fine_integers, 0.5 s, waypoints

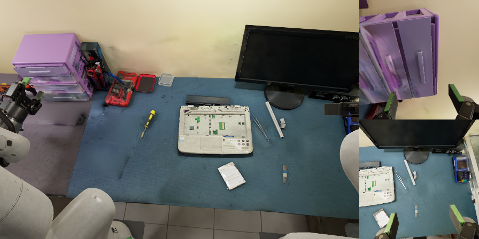R 349 -361 412, 50 -1 -87, 3 -100 2, 88. L 532 679 225, 98 -21 0, 0 0 100, 88. Camera -3 -5 983, 47 10 -88, 9 -99 -7
34943,-36103,41191,30214,535,8019,8760,53201,67889,22490,13024,10521,10491,8759

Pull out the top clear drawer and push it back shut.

34943,-36103,41191,30214,535,8019,8760,56210,67892,22915,13025,10502,10510,3359
